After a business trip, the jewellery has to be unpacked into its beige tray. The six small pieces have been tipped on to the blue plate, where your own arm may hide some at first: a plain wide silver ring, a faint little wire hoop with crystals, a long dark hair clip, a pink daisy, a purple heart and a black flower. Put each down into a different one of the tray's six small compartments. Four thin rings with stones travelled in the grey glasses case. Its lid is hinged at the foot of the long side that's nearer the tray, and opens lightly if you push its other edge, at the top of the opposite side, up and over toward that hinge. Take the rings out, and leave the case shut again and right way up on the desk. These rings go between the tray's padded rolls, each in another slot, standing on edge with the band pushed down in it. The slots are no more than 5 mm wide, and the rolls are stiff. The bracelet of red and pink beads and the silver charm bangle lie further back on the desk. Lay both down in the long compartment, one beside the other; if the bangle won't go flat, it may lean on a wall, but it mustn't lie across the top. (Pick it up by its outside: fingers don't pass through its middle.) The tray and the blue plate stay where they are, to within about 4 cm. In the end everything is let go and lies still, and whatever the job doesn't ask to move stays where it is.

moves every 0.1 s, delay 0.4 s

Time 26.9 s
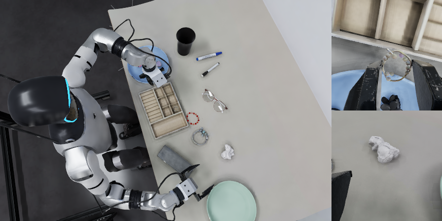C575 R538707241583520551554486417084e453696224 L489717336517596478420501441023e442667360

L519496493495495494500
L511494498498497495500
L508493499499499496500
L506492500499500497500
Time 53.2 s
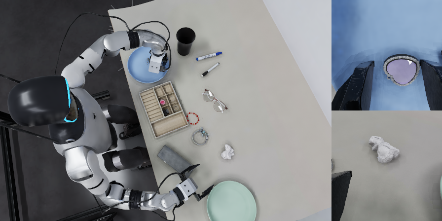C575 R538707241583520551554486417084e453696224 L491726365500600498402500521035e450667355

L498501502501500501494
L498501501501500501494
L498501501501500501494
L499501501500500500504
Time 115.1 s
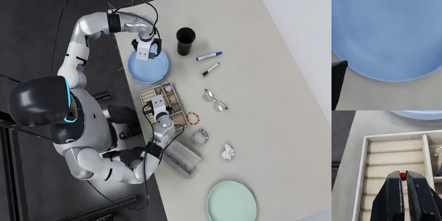C575 R484718320463552577592510537005e477686246 L480703368499600500401499516083e435651362

R501504498
R501504498
R501504498
R501504498
R501504498
R501504498
R501504498
R501504498
R501504498
R500502499498494500500
R499500500498487500500
R501499497498489500500
R502499495499495500500
R502499494
R503500494
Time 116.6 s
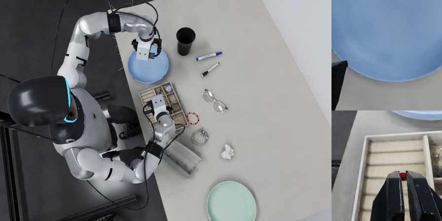C575 R484718321459553574590510543005e478685247 L480703368499600500401499516083e435651362

R503500496
R503501498
R503499499
R503500499
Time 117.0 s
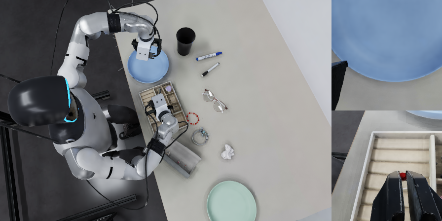C575 R484718319455553572588511547005e479684249 L480703368499600500401499516083e435651362

R502500500
R502500501
R502501501
R502501501
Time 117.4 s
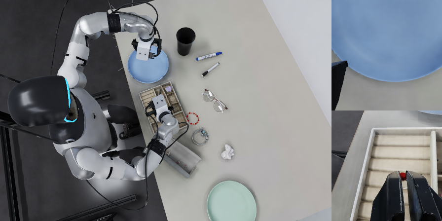C575 R484719319455553571587511547005e478684249 L480703368499600500401499516083e435651362

R502502501
R502502500
R502502500
R501502500
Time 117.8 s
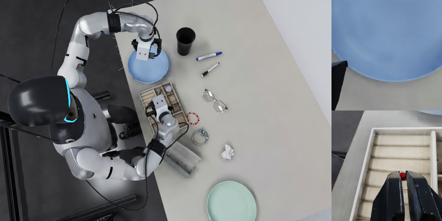C575 R484719319454553571587511547005e478684249 L480703368499600500401499516083e435651362

R502501500
R502501500
R501502500
hold
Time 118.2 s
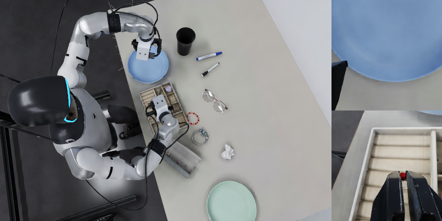C575 R484719319454553571587511548005e478685248 L480703368499600500401499516083e435651362

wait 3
R502499500500515499500
R503496501500528499500
R499492502500522501500
R498487505501509501500
R500488507503502500500
R500489507504500499500
R500490507504499499500
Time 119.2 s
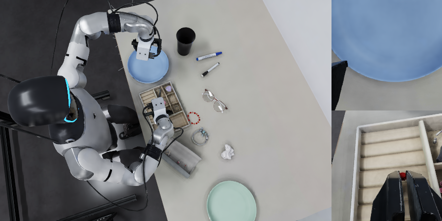C575 R485721318470555578595511529005e476686244 L480703368499600500401499516083e435651362

R500491506504499499500
R500491505504499500500
R500491505504499500500
R499492506504499500500
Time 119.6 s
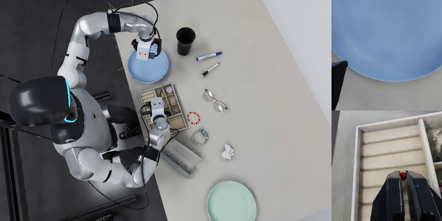C575 R485721318474557578597512523005e476687242 L480703368499600500401499516083e435651362

R499492506504499499500
R499493505504499499500
R499493505503499499500
R499494505503499500500
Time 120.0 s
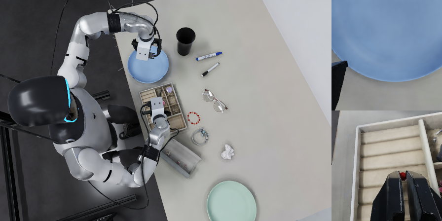C575 R485721319474556579597512523005e476687243 L480703368499600500401499516083e435651362

R499494504503498500500
R500494503503498500500
R500494503
R500494503
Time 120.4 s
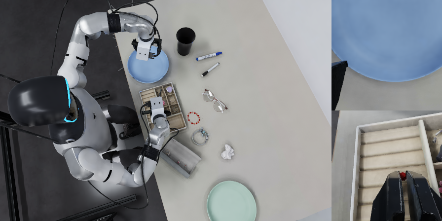C575 R484721319474556579597512523005e476687243 L480703368499600500401499516083e435651362

R500494503
R500494503
R500494503
R500494503
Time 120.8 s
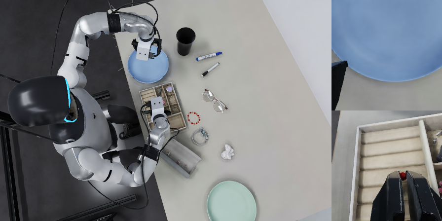C575 R484721319474555579596512524005e476688243 L480703368499600500401499516083e435651362

R500495503
R500496502
R500497501
R500497501
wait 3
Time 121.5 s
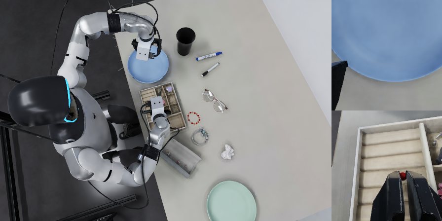C575 R485720320474554580596511524005e476687243 L480703368499600500401499516083e435651362

hold
hold
R500503500
R500504500
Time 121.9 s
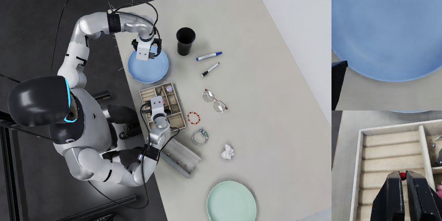C575 R484719320473554580596511525005e476687243 L480703368499600500401499516083e435651362

R501506500
R500507499
R499507499
R498506499
R499506498499500500514
R498505498499500500513
R498505498499500500508
